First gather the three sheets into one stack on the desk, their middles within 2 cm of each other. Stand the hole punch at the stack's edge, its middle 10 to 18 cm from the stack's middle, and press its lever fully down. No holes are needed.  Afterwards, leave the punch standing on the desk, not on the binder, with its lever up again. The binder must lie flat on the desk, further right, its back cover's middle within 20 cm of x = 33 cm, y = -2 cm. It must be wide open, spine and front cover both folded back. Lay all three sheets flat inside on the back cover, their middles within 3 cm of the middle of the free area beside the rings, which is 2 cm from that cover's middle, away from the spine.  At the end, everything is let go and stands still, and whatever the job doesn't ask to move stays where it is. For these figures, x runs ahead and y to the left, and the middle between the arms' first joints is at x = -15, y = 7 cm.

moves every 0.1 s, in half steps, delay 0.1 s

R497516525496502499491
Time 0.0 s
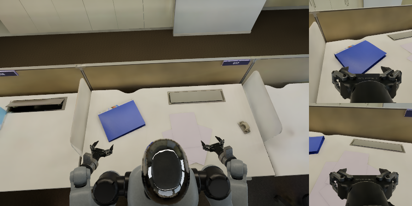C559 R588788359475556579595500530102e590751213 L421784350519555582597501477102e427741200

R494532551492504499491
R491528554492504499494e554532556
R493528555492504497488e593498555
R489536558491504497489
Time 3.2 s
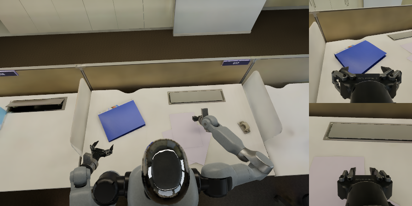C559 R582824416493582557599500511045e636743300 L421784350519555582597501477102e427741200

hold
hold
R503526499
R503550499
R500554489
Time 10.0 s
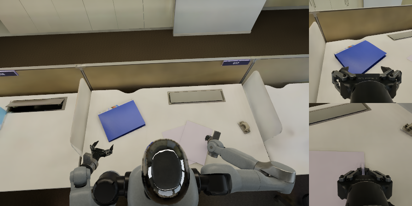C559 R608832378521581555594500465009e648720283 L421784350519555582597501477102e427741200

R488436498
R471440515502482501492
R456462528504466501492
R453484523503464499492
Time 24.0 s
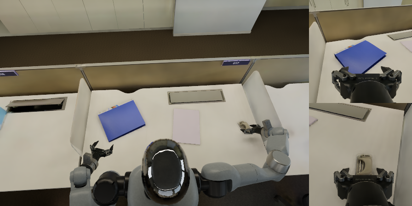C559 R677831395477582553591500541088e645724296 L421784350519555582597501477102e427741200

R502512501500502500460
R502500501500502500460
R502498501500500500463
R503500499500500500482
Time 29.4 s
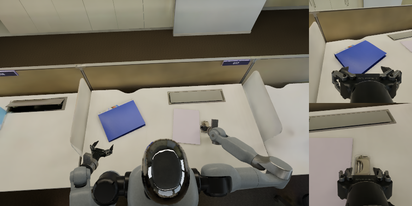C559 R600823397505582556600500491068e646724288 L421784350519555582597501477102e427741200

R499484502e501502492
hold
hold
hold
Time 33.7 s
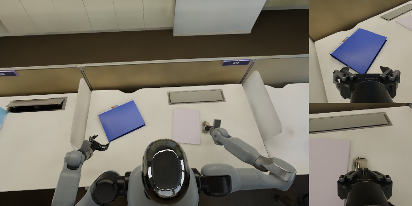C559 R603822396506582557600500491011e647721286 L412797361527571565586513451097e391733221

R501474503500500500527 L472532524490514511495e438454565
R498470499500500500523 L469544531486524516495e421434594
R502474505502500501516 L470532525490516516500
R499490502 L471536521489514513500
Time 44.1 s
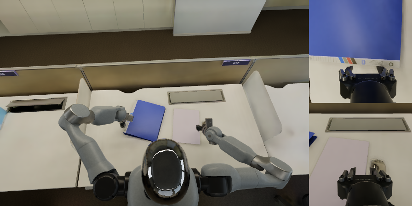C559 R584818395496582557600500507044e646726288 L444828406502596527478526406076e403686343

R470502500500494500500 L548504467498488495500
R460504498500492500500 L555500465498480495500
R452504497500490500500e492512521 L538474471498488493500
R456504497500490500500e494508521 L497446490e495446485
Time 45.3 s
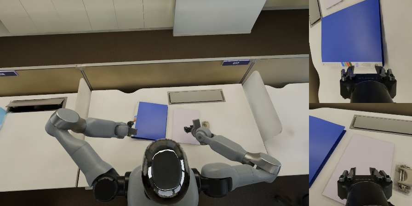C559 R561820393486582556597500525044e641735297 L460814388517586547482550415066e393679333

R470502500500492500500 L528504440514510492500
R468502499500494500500 L532504437512512491494e499512502
R464504500500492500500 L538492448524514487495e501520504
R469504497500492500500e496496524 L527504444512510491500
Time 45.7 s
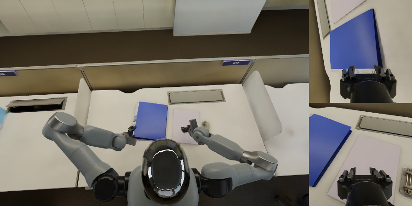C559 R554820393483582555595500531044e639736300 L467813378528576558479564426060e390683331

R468504499500492500500e494494528 L526506448514510490495
R462502499501490498500 L535496455526516486495
R452504497500488500500 L533512438524516487493e510564521
R452504497500490500500 L535512451526516488500e521570529
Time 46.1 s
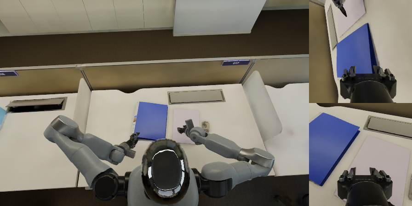C559 R546821392479582553593500537044e637737305 L473812368540563567479577440055e390693332

R460504500500492500500 L538524467525516490500
R466504500501492498500e489494534 L530532483521512490500
R474504501501494498500e493484536 L527526495518510492500
R482500502501494498500 L520522503515508495500e545544534
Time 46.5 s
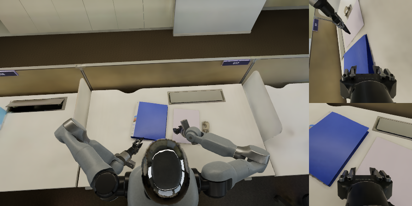C559 R540821392476582552591500542044e635739309 L480816363550549571480586454052e393706336

R489500502 L515520506510506495500e551530540
R493502502 L512518507508506496500
R494502500e499484519 L505518504507504498500
R496502501e501478522 L507512505508504496500
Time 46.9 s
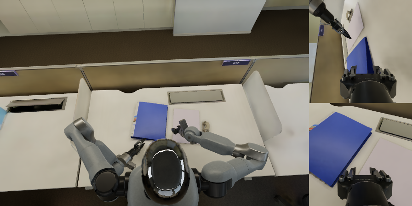C559 R537821391475582552590500543044e634738312 L483819364555542572481590462052e400712341

R499500504501498498500 L509510505506504496500e528518517
R497500501 L509510505505504498500e531516520
R496502501 L509510503505504498500
R496502501500498500500e499486515 L504510501
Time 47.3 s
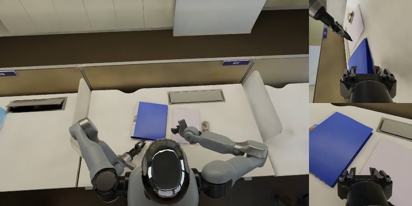C559 R536821392475582552590499544044e634736315 L485820365558537573482593467052e404716343

Re502484513 L503506499
R503500503
hold
hold
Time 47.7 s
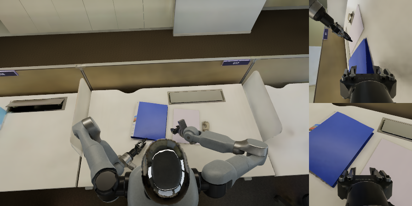C559 R536822392475582551590499545044e634734316 L485821365558537573483593467052e408717345

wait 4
L510506514
L521510529502502501500
L527506537
L522504538
Re502482513 L520500537
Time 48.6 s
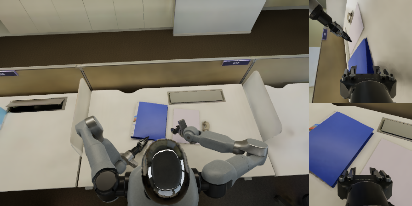C559 R536822392475582551590499545044e634734316 L489823370559536572482593468052e411717347

Re501478515 L520498537
L520498537e530490517
L520498537e534488519
L504478523500496487500
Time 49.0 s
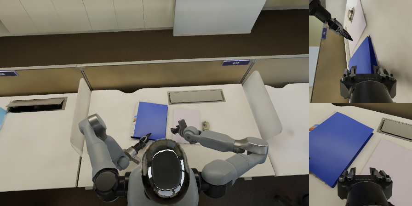C559 R536822392475582552590499545044e634732318 L493823377559536572482593467052e414716349

L486460510498488476500
Re502482513 L475454506496486471491
Re501480515 L478458501495486468491
R487504502 L473460503495486466490
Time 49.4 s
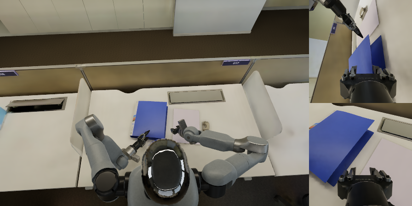C559 R536822392475582551589499545044e633731320 L489815380558527577504593464045e409715346

R471510502 L473462503493488466494
R454516502 L468468505491488467493e453502466
R452520504 L470470506492488469495e460500470
R468514501 L482482504495492483500
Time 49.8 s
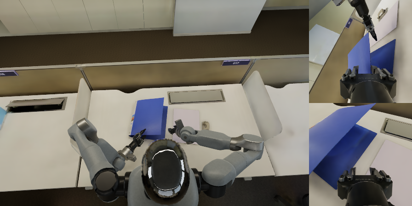C559 R528824393475582552589499545044e629734324 L483808380557517581529587460038e402716341

R475512499 L487486502494492487500
R474512501 L484488503491490484500
R470512500 L483486505493490485500
R478512501500502500500 L488488504496492488500
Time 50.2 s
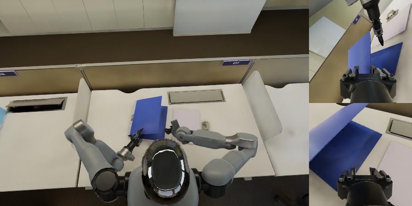C559 R523826393475582552589500545044e625737327 L480807381553516583540582458037e399716339

R490508498 L493492502498496493500
R490506498e489492517 L494494500496496492495
R489506500e489490519 L491492501495496492495
R487504502 L490490503495494490500
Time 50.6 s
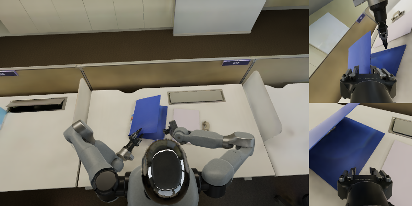C559 R520827393475582552590500544044e623738329 L478805381551516584546578457033e398716338

R489504500 L490490503497494490500
R489504500 L490492503497494490500
R489506500 L490492503495494492500
R494504500 L495494502498496495500
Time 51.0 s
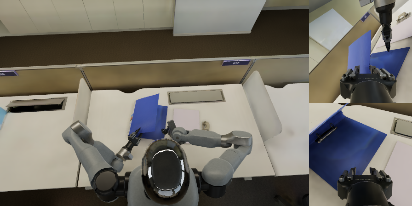C559 R518828394475582552590500544044e621739331 L476804381549515586553573457033e396715337

R498504499 L499494502
L502496501
L502496501
L501496503
L501496503
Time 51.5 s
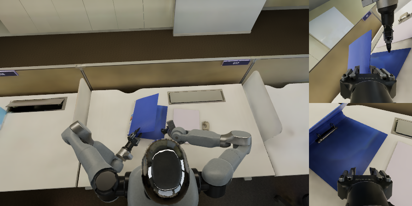C559 R518828393475582552590500544044e620739331 L475804381548515586554573457033e396715337

hold
hold
R476508508500502500500
R451518516500506500500
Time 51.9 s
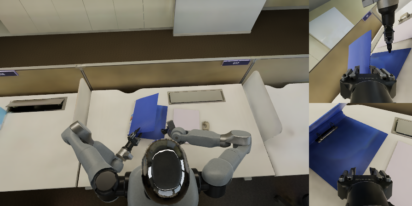C559 R517829394476582552590499543044e619740332 L476804381548515586554573457033e396715337

R456526509
R479530505
R497522501 L476496506492494486500
R501516496 L454492515484486475500
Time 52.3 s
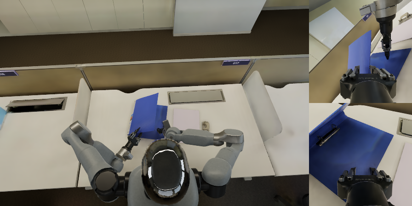C559 R510831397476581554591500541044e613743335 L474803382548514587558569457033e394714335

R505514491 L441492517482480472494e453484455
R506514489 L446492514483482470494e455486454
R506514489 L450496509481480470493
R506514489 L457498506482480472500
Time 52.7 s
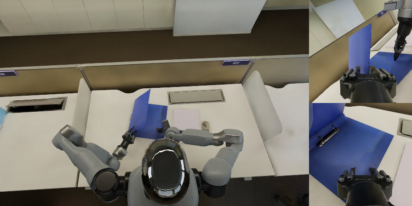C559 R510831397476581554591500541044e613744336 L464802385540516590574552458028e387712328

R506514489 L465498502482480472495
R506514489 L463500501482480472500
R505514491 L461500503481482470500
R505514491 L461502503479486469500
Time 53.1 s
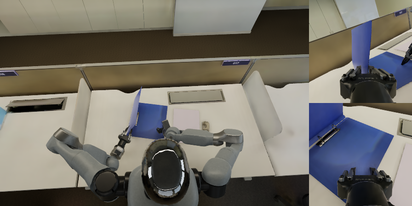C559 R510831397476581554591500541044e613744336 L454802386529522593590526465023e382708322

R506514489 L461504501479486469500
R506514489 L462504499481486472500e465482445
R505514491 L467504497479490471500e451488414
R505514491 L468502499480492467500
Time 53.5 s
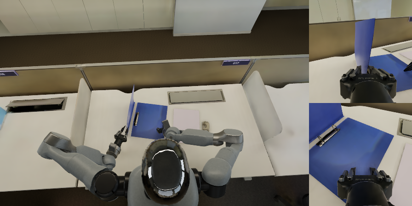C559 R510831397476581554591500541044e613744336 L446803386527531591596500472022e376704312

R506514489 L471500502482494468500
R506514489 L467504503480492467500
R505514491 L462508505479492469500
R505514491 L460512505479494471500
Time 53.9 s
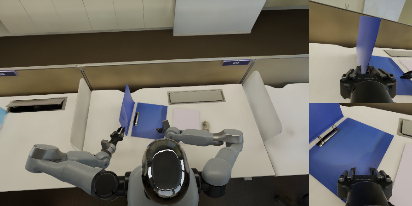C559 R510831397476581554591500541044e613744336 L441804386531537588594472479022e369701298

R506514489 L452518508481492470500
R506514489 L447520510486490467500
R505514491 L446532508486488467507
R505514491 L449540507486486469507
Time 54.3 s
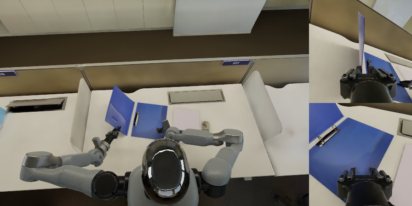C559 R510831397476581554591500541044e613744336 L433807388534539585586450488023e368701291

R506514489 L455544507486488469510
R506514489 L461546507488488470507e511512545
R505514491 L473532503493492485500e511504545
R505514491 L483530500493494489508
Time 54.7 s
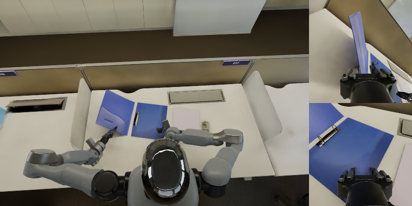C559 R510831397476581554591500541044e613744336 L424815389535539585573432501033e369704295

R506514489 L484530503494490483507
R506514489 L484532503494492483505
R505514491 L489524500493496489500e512506536
R505514491 L491520501495496492506e514502537
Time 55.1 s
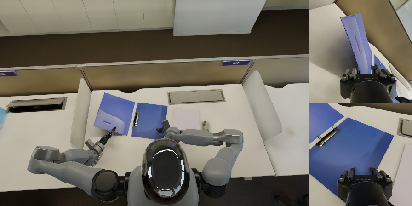C559 R510831397476581554591500541044e613744336 L421821390534539585564424509040e371706301

R506514489 L496518501496496492505
R506514489 L494518498496496492500
R506514489 L496516499498496493500
R506514489 L497514501498496493500
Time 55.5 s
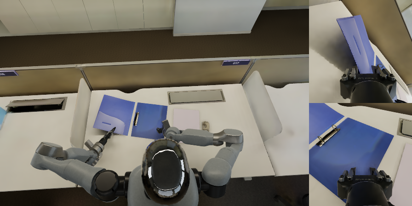C559 R510831397476581554591500541044e613744336 L420823390533539586560421512045e372707305

R505514491 L498514499496498494500
R506514489 L496514499496498494500
R506514489 L498510499
R506514489 L499506497
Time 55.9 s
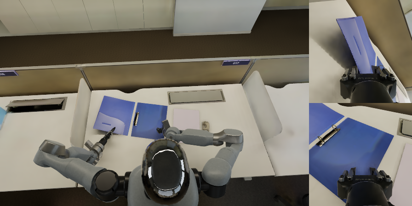C559 R510831397476581554591500541044e613744336 L419826391533539586556419515045e374709308

R506514489
R506514489
R506514489
R506514489
R506514489
R506514489
R506514489
R506514489
R506514489
R506514489
R506514489
R506514489
R510484491 L497500478
R512454490 L494500457
R507448498 L494502459
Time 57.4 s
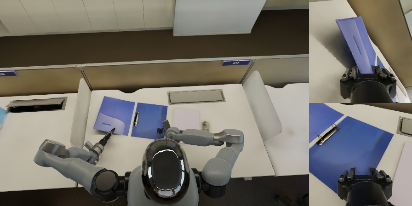C559 R511830395477582552591499541044e613743335 L419826388533539586556419515045e373708307

R518456504504514501500 L499496457
R542472496502528501500 L500486449
R551482489501532503500 L505468451500498500521
R555488488501534503500 L514448467500498500521
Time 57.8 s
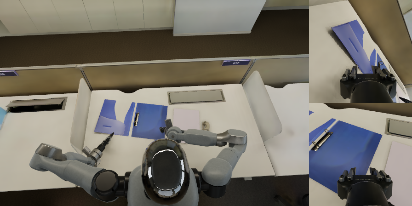C559 R519823395486582556597499526044e617742333 L418823377533540586557419515050e371705300

R554494488499532502500e514522469 L520442480501500498533
R541492492499526502500e510520474 L515450482501500498523
R534494493501522503500 L512460485501498498514
R520494499502512501500 L509476493
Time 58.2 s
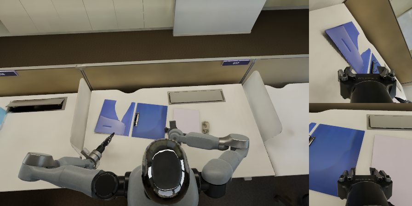C559 R529823393496582557600499508044e619745328 L420814374533539586557419515082e367700289

R518494498502510501500 L508480495498500499518
R517492500502512501500 L507480494498500499518e493500431
R518494498500510500500 L505480493501498498513
R513494500499508502500 L506482496
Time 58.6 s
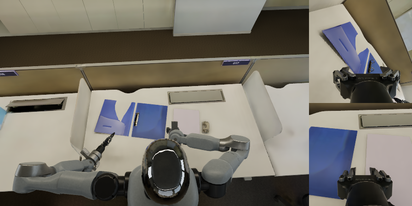C559 R533823392502582557600499499044e619746327 L422809372533539586556419515101e366699277

R510492502502508501500 L503486499
R511494500502508501500 L503488499
R506494500502506501500 L503486499
R510494502502506501500 L503484499
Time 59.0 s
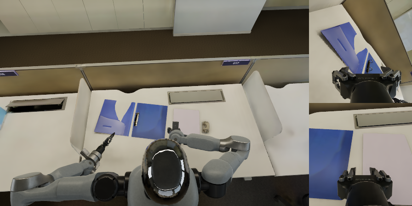C559 R536823391505582557600499494044e620746326 L423807371533539586556419515101e366701267

R508494503e504488506 L501490498
R504494501e504488508 L502494501
R499492504
R497494503
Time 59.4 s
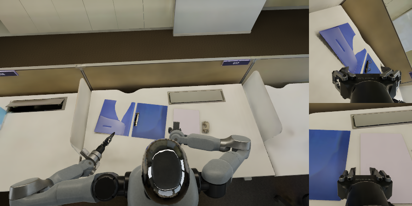C559 R537823391506582557600499491044e620745327 L423806371533539586556418515101e366703261

R497494503
R497494503
R497496503
hold
hold
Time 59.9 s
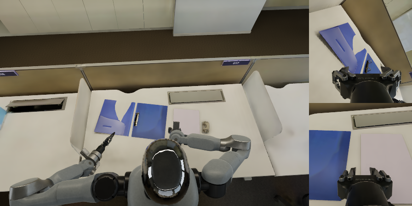C559 R537822391506582557600499492044e620745326 L423806371533539586556418515101e366703261

hold
R501526498
R499554496
R504550489
R502536488
R499530491
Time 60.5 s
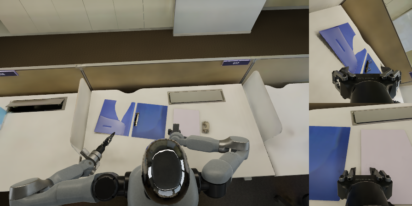C559 R537829391505581558600500492044e619747326 L423806371533539586556418515101e366703261

R500526489497500501460
R502512494497500501460
R498510493497498501467
R502510490496500499487
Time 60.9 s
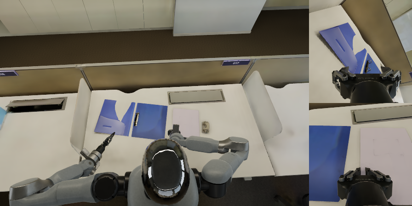C559 R537831391504581558600501492009e619748325 L423806371533539586556419515101e366703261

R501510492496500499492
R501508492498500499492
R501506492498500499492
R501488492
